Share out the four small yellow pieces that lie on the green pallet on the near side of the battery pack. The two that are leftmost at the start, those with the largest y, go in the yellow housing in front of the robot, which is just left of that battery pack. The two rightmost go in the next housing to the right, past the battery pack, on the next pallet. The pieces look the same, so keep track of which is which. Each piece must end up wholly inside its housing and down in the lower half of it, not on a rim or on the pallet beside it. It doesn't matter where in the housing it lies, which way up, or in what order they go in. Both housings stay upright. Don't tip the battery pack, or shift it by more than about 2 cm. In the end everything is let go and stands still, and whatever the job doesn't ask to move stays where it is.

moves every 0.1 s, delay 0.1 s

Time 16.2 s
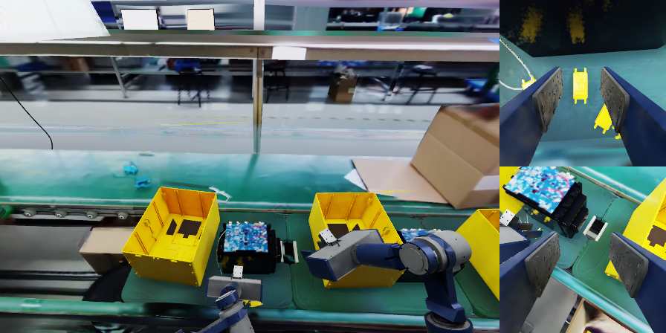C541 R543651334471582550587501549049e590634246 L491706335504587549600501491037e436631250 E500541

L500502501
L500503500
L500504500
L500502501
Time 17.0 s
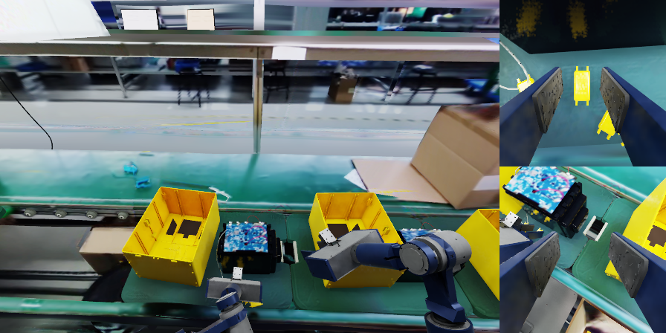C541 R543651334471582550587501549049e590634246 L491708336504587549600501491037e436630250 E500541

L500501500
L500502501
L500502501
L500502500
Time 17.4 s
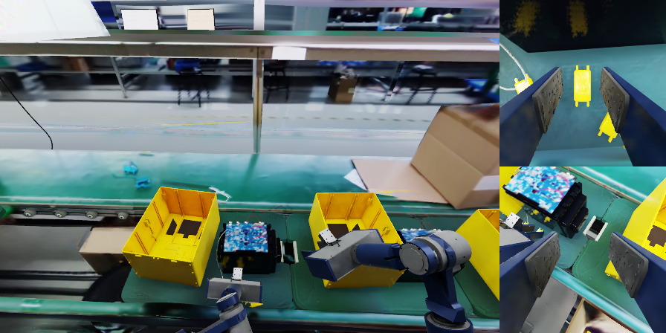C541 R543651334471582550587501549049e590634246 L491709336504587549600501491037e436630250 E500541

L500502500
L500502500
L500502500
L500502500
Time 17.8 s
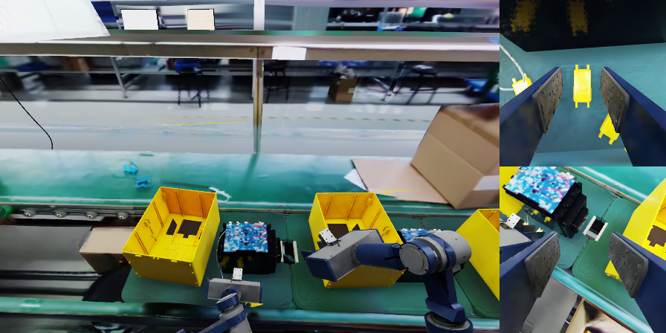C541 R543651334471582550587501549049e590634246 L491710336504587550600501491037e436630251 E500541

L500502500
L500500500
L500500500
hold
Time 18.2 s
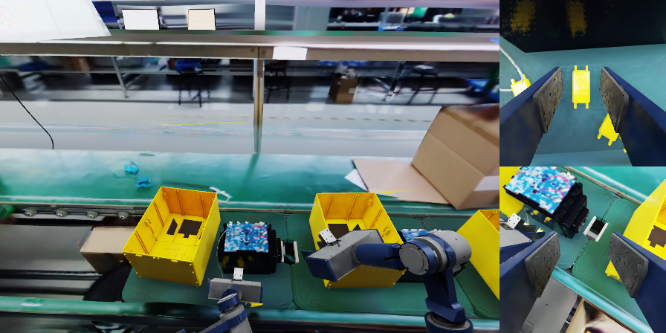C541 R543651334471582550587501549049e590634246 L492710336504587550600500491037e436630251 E500541

hold
L500500500500500500495
L500500500500500500495
L499500500500500500492
L500500500500500500492
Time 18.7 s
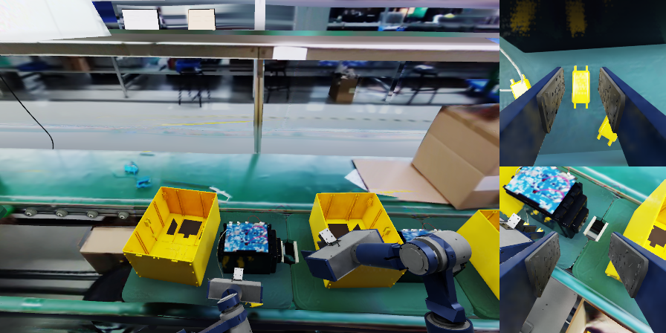C541 R543651334471582550587501549049e590634246 L492710336504587550600500491032e436630251 E500541

L500500500500500500492
L500500500500500500492
L500500500500500500492
L500500500500500500492
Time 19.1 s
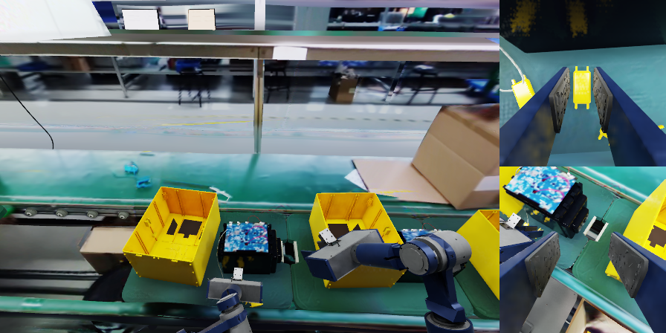C541 R543651334471582550587501549049e590634246 L492710336504587550600500491021e436630251 E500541

L500500500500500500492
L500500500500500500492
L500500500500500500493
L500500500500500500495
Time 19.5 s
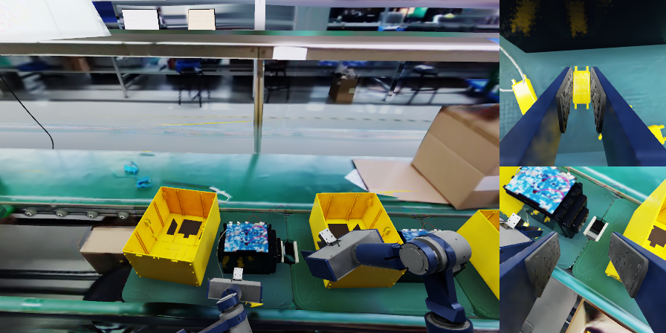C541 R543651334471582550587501549049e590634246 L492710336504587550600500491016e436630251 E500541

L500491499500500500506
L499482498
L496467492499500500500
L494456486497500500500
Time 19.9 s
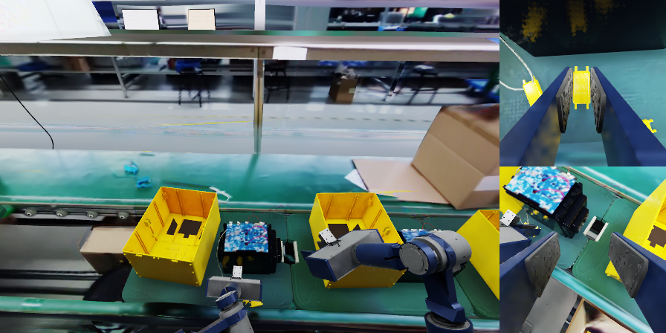C541 R543651334471582550587501549049e590634246 L491704335504587549600501491016e436631249 E500541

L488456486496500500500
L484456488496500500500
L475460499496500500500e504499496
L469464510496500500500e503498506
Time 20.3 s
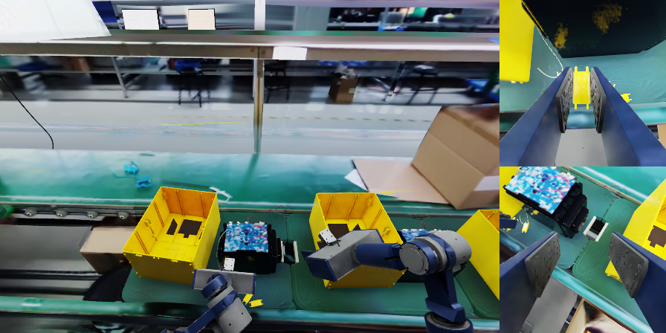C541 R543651334471582550587501549049e590634246 L485685331504589545600500490016e435632246 E500541

L466468518496499500500
L467470524497500499500
L468471527497500499500
L469471529497500500500
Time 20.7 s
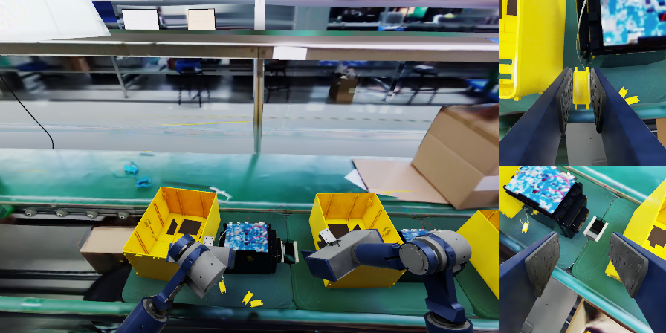C541 R543651334471582550587501549049e590634246 L469669340505592539600499490016e435629255 E500541

L470469532497500500500
L470469532
L470469530498500500500
L469469530
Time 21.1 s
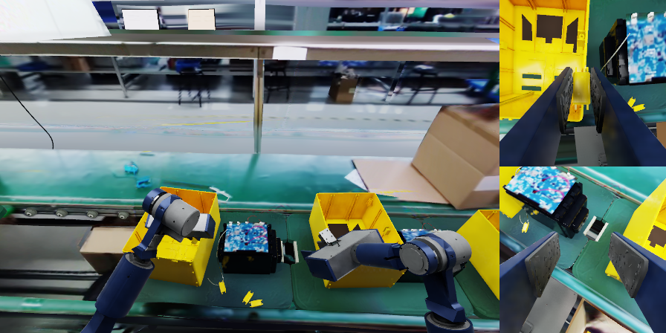C541 R543651334471582550587501549049e590634246 L457658351505593535600499490016e433624268 E500541

L470471526499500500500
L471475520
L484485512
L496496503
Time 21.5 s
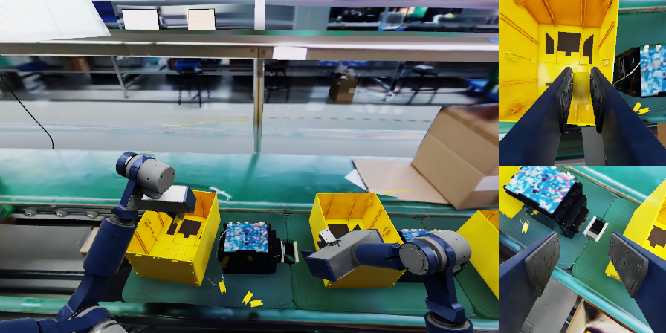C541 R543651334471582550587501549049e590634246 L445647361505594534600499490016e429617280 E500541

hold
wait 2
L499503502499500500500e500499502
L496513507498499500500e500498502
L492526512497499501500e500499501
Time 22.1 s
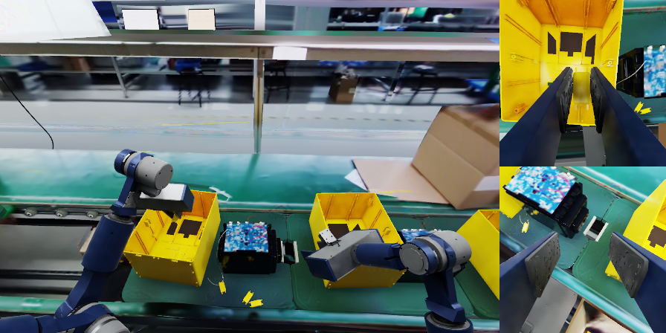C541 R543651334471582550587501549049e590634246 L444648362504595532600499491016e428617281 E500541

L488538515496499502500e499499501
L485549515496499502500e499499500
L483557511495499502500e499500500
L484562505494499501500e499499501
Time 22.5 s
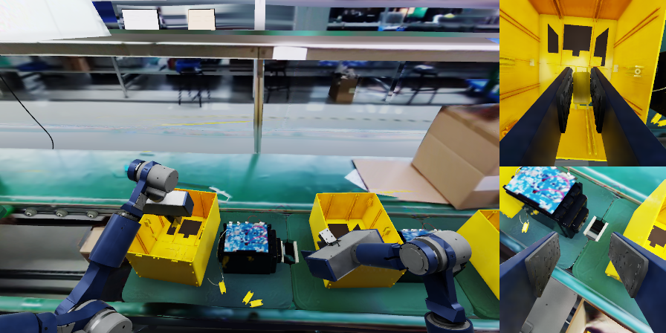C541 R543651334471582550587501549049e590634246 L438667368502596527600501492016e428616282 E500541

L485564499494500501500e499499500
L489561494495500500500e500499500
L492557487495501499500e500500500
L495548485495501499500e499500500
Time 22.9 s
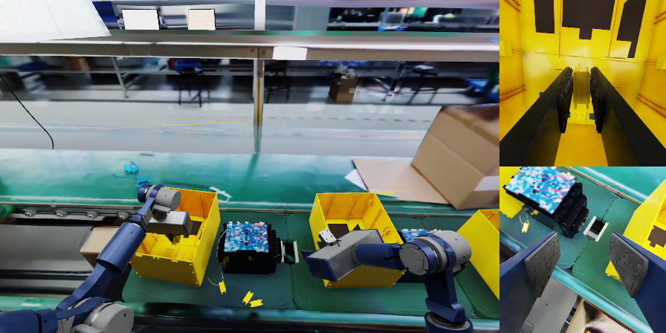C541 R543651334471582550587501549049e590634246 L433694367501598518600500492016e428616282 E500541

L498535487496501499500e499499501
L499520493e500500500
L500507498e500500499
hold
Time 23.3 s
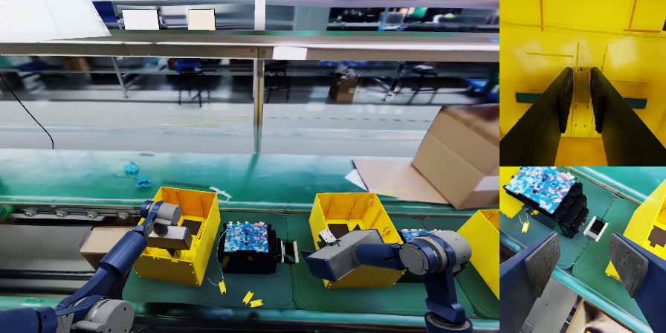C541 R543651334471582550587501549049e590634246 L432707362502599513600499491016e427616282 E500541

hold
hold
hold
L500500499500500500520
L500499500500500500520
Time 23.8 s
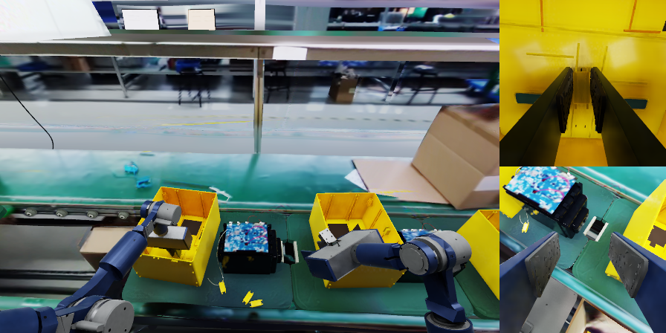C541 R543651334471582550587501549049e590634246 L432707362502599514600499491023e428616282 E500541

L500487500500500500506
L500474501
L503461503
L504451505
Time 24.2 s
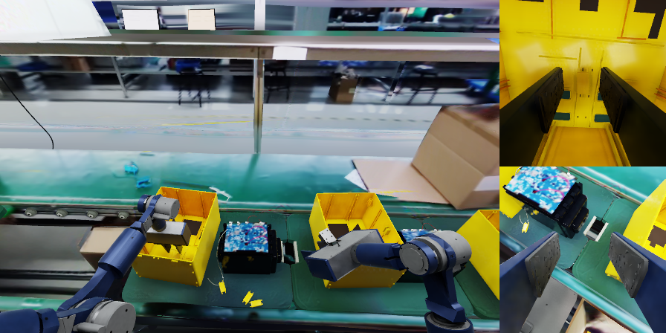C541 R543651334471582550587501549049e590634246 L432699363502599514600499491035e429616281 E500541

L505449498
L506451489
L508459476504500496500
L509466464508500494500
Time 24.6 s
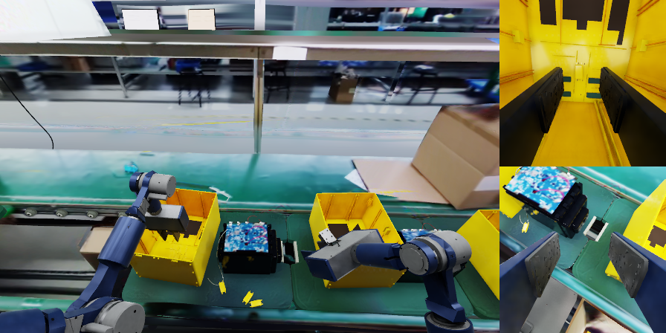C541 R543651334471582550587501549049e590634246 L435674360505598518599497490035e436616276 E500541

L510472457509499493500
L510473455510499492500
L510473455510500492500
L510473456509500492500
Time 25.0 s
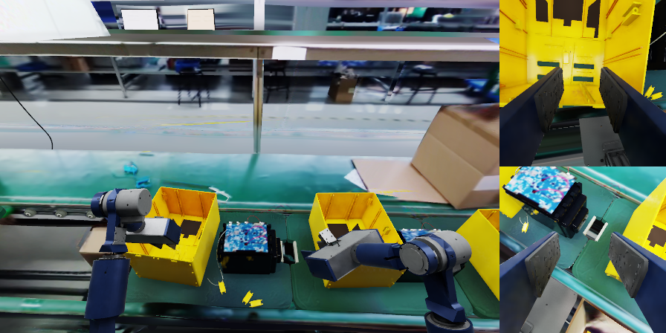C541 R543651334471582550587501549049e590634246 L439661341515593533599488489035e445622257 E500541

L510475459508499493500
L509478463506499495500
L505489479502500498500
L501499494
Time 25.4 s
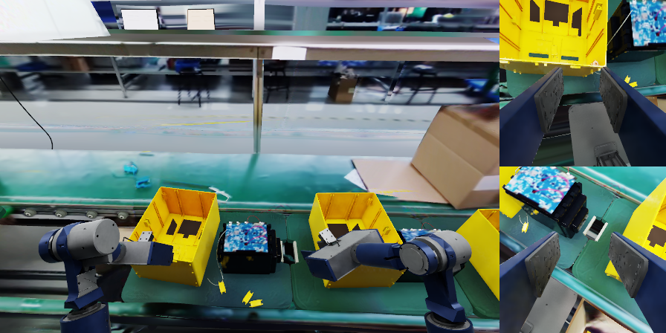C541 R543651334471582550587501549049e590634246 L442653328521589541598482489035e451624244 E500541

hold
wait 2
L502500501e500500500
L507500505500500499500e498501501
L514500510e496502503
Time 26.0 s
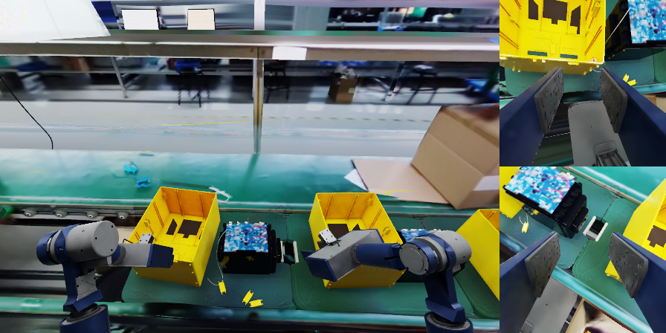C541 R543651334471582550587501549049e590634246 L444652328522589541598481489035e451624244 E500541

L521500513500501498500e495502505
L527501516e494503507
L533502517500500498500e492503509
L538505516499500498500e491503510
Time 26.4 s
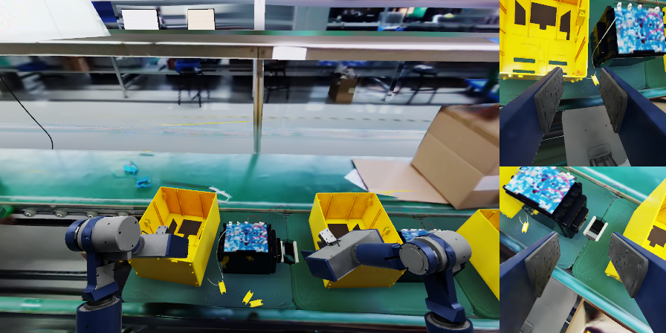C541 R543651334471582550587501549049e590634246 L455653335525588540597478489035e448625247 E500541

L541508515498500498500e490503513
L543511512497500499500e489502515
L543515508496499499500e489502516
L541521503495498500500e488502516
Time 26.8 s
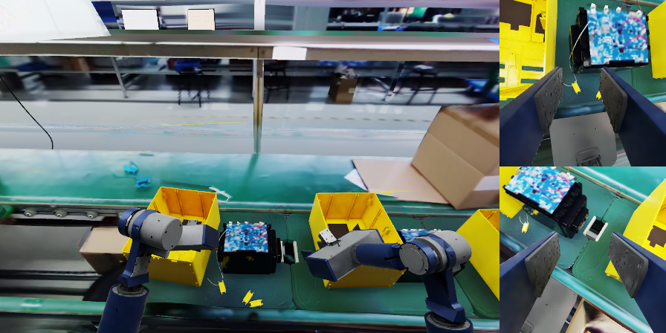C541 R543651334471582550587501549049e590634246 L472657340526589537597476491035e444626252 E500541

L537526499494497501500e488501516
L531530496494496502500e487500517
L525535493493495503500e487500517
L517538491493494504500e487499517
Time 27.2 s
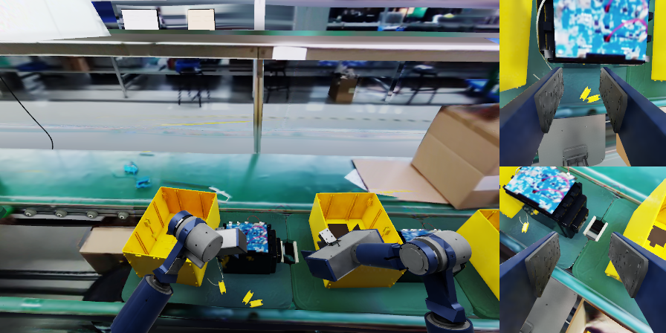C541 R543651334471582550587501549049e590634246 L487669339523593530597477499035e439626259 E500541

L508540490494493505500e487499516
L501541489494491506500e488498515
L493541490494490507500e489497515
L487539492495491507500e489497514
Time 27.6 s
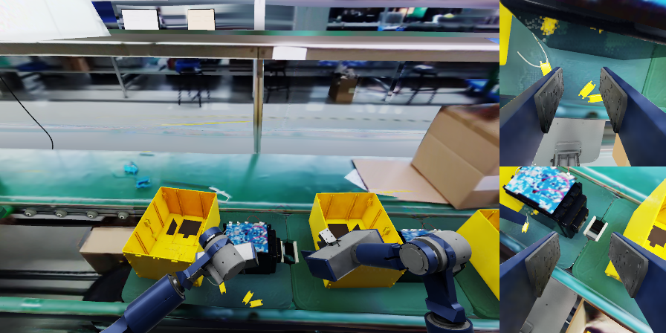C541 R543651334471582550587501549049e590634246 L490689333510597521598487516035e433625266 E500541

L483535493497491506500e490498511
L481530494498490506500e491498510
L480527495497491506500e493497509
L482521497498493505500e495497508
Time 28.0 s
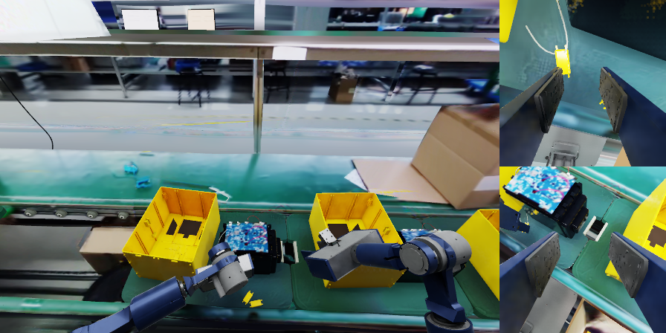C541 R543651334471582550587501549049e590634246 L482703330498599517595497530035e430624271 E500541

L487514499499495503500e495499505
L492507500500497502500e497500502
L497502499e499500500
hold
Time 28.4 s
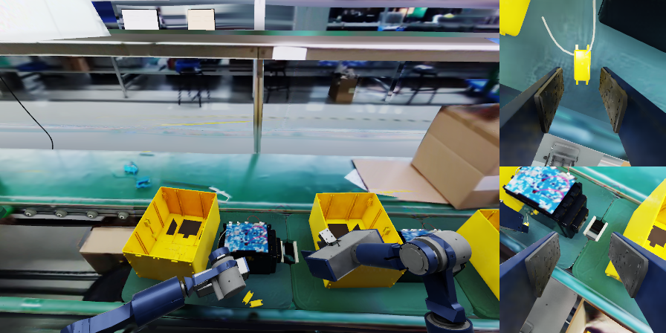C541 R543651334471582550587501549049e590634246 L478707330494599516594500535035e428624272 E500541

hold
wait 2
L500502501500501500500
L500503502
L499502503500502499500
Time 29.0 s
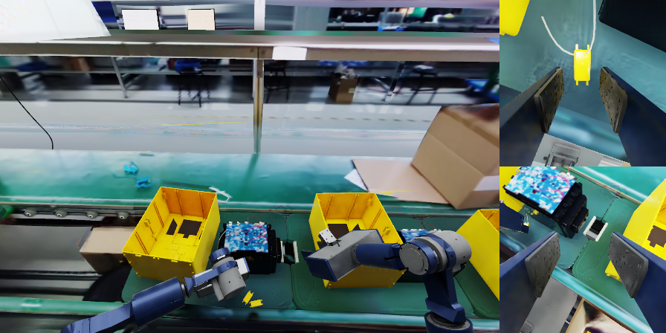C541 R543651334471582550587501549049e590634246 L478708330494598516594500535035e429624272 E500541

L499501502e506503492
L499502501e509503491
L500503501
L500503502500502500500
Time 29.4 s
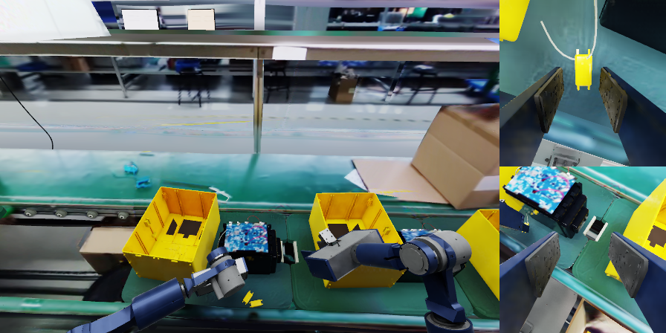C541 R543651334471582550587501549049e590634246 L477709331495599516594500533035e429624271 E500541

L500502501
L500502501
L500504500
L500504500e506501495
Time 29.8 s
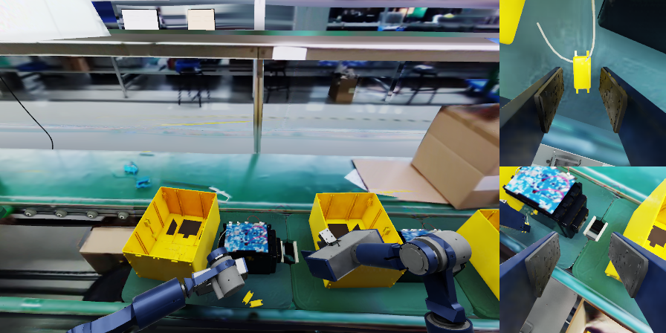C541 R543651334471582550587501549049e590634246 L477710332495598517595500532035e430624271 E500541

L500504500e507501495
L501503499
hold
hold
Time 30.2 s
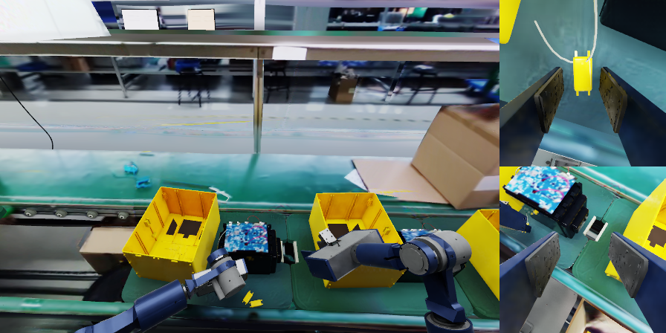C541 R543651334471582550587501549049e590634246 L477711332495598517595500532035e431624269 E500541

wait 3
L500500500500500500495
L500499500500500500495
L500500500500500500492
L501500500500500500492
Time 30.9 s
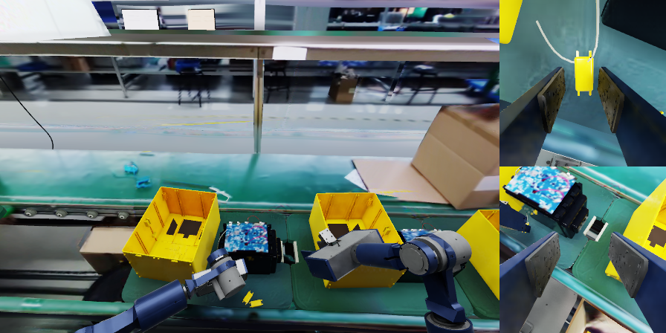C541 R543651334471582550587501549049e590634246 L477711332494598517595500532031e431624269 E500541

L500500500500500500492
L500500500500500500492
L500500500500500500492
L500500500500500500492
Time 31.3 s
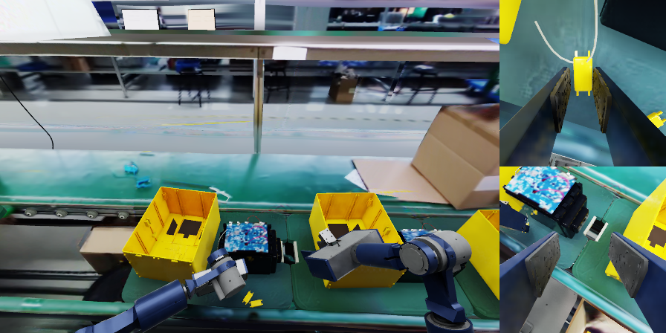C541 R543651334471582550587501549049e590634246 L477711332494598517595500532020e431624269 E500541

L500500500500500500492
L500500500500500500492
L500500500500500500495
L504497499500500500495
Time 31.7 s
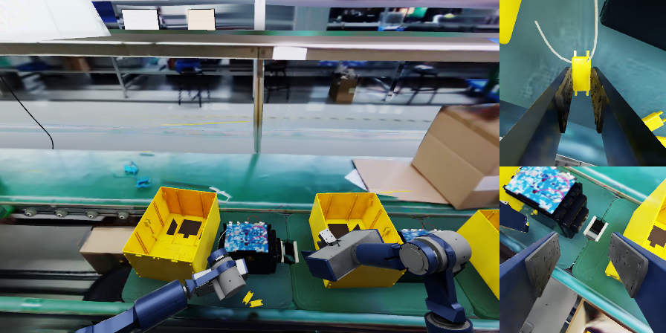C541 R543651334471582550587501549049e590634246 L477711332494598517595500532016e431624269 E500541

L509494498500500500506
L511493497
L512492497
L507495498
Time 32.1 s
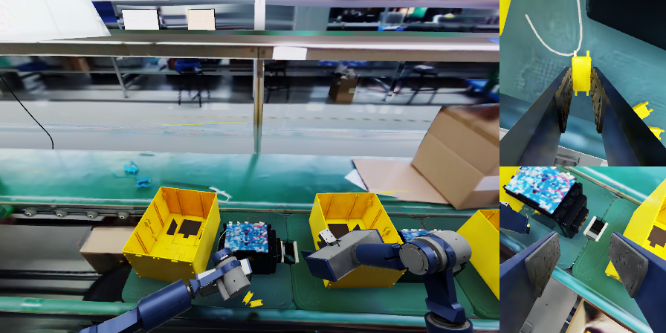C541 R543651334471582550587501549049e590634246 L481709331495599516595500532016e433624269 E500541

L502499500
hold
hold
hold
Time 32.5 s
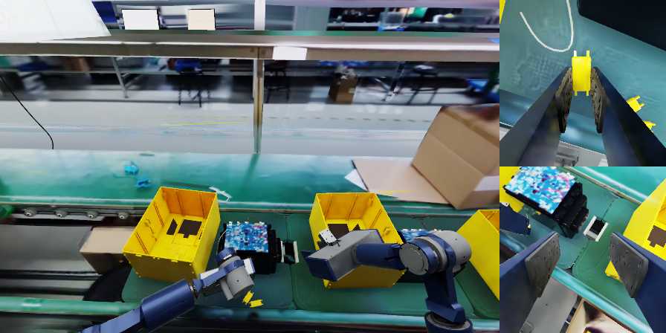C541 R543651334471582550587501549049e590634246 L483708330495599516595499531016e435623269 E500541

hold
L500492500
L500483499
L500468500501500500500
L500455501502499499500
L500452501503499498500
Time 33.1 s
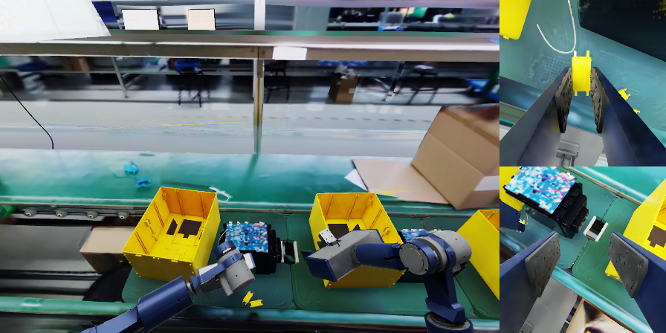C541 R543651334471582550587501549049e590634246 L483697330495598517595499532017e434624269 E500541

L499452501504499499500e505502493
L491456509505498499500e503501497
L483460516504498498500
L475466523504499499500
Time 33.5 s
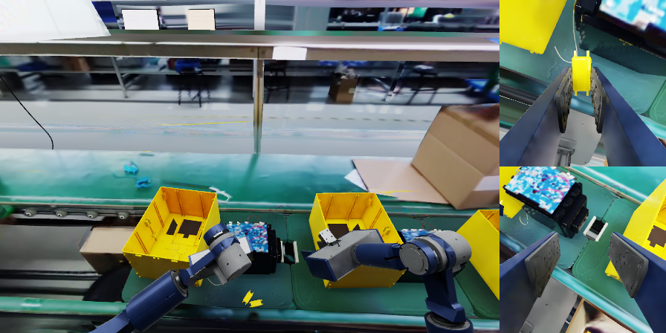C541 R543651334471582550587501549049e590634246 L480677333497597524594494534017e434624269 E500541

L471471527503499499500
L470472528503499499500
L470472529503499499500
L469473529502499499500
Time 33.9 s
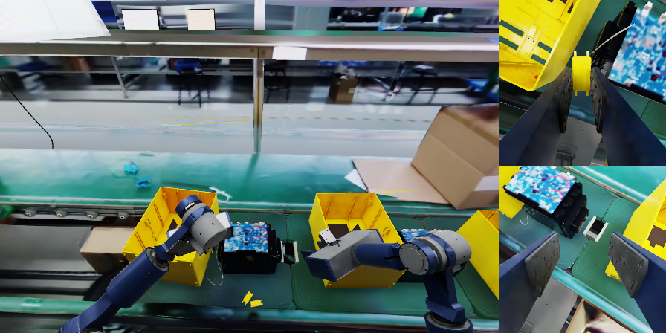C541 R543651334471582550587501549049e590634246 L466662346499596529593491535017e428621276 E500541

L470473529502499499500
L473475526
L475477523502499500500
L486487514
